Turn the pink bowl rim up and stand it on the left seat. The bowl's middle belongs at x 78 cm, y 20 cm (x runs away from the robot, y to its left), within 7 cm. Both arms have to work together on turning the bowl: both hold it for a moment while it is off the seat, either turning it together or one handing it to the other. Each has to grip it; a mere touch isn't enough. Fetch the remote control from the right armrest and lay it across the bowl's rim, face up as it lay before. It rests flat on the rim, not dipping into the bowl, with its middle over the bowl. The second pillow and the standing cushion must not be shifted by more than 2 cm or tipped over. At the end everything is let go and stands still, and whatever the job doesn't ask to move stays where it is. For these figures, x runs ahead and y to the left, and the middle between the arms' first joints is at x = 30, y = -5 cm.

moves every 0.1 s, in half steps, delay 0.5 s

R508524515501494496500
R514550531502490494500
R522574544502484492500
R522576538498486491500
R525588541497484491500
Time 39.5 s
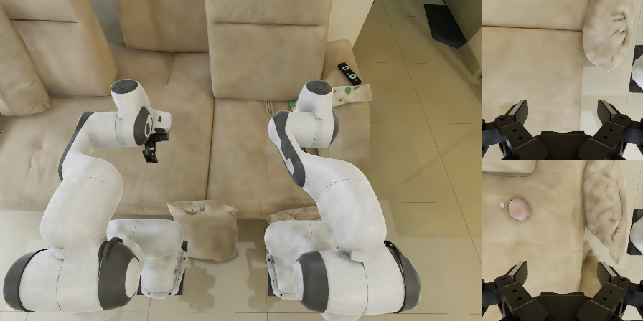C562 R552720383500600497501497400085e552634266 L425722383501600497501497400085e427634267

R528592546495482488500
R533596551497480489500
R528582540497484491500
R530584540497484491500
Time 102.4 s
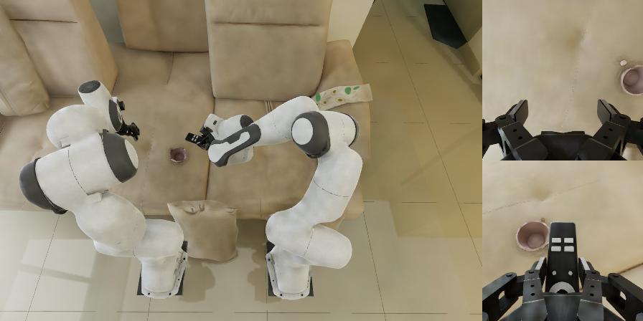C562 R456769426440576526538498593039e558654362 L380752413500600500598500520085e419628319

R403538517501498511490
R412538522502500509490
R426532524503500509490
R434528526504500507490
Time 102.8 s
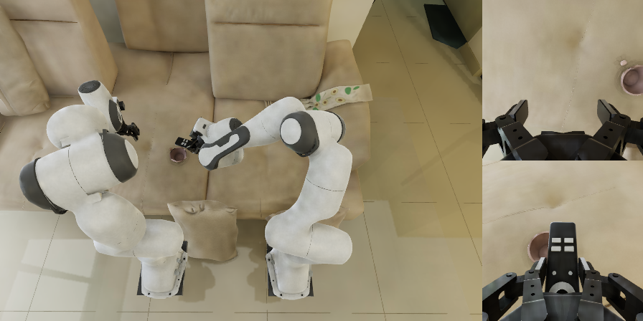C562 R444772422438575523533499594039e551658366 L380752413500600500598500520085e419628319

R438526525504500507490
R443524525502500507490
R445522525502500507490
R445520523504500507490
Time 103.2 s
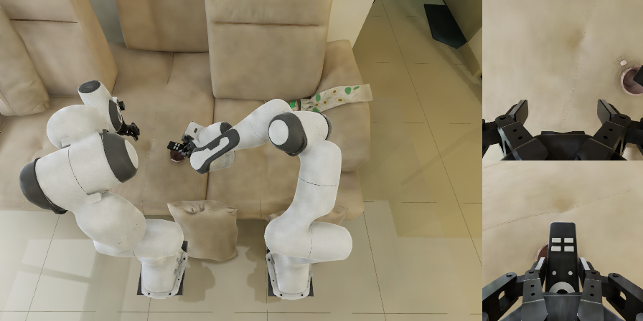C562 R435777420437574521532500595039e544663369 L380752413500600500598500520085e419628319

R447520524504500507490
R448520522504500507490
R448520522504500507490
R453516524505500506490
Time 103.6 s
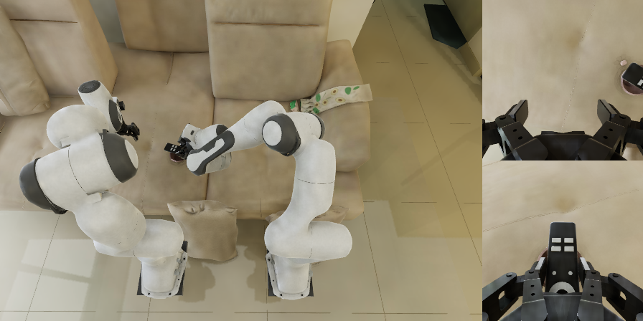C562 R432780420436574521532501595039e540666370 L380752413500600500598500520085e419628319

R457512525505500506490
R460508523505500506490
R462506524505500506490
R462506522505500506490
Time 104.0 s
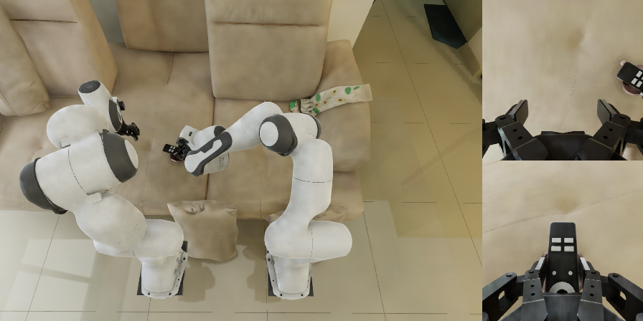C562 R429782420436574521532501595039e538668371 L380752413500600500598500520085e419628319

R464506523505500506490
R467506521505500506490
R475504522505500506490
R486500521
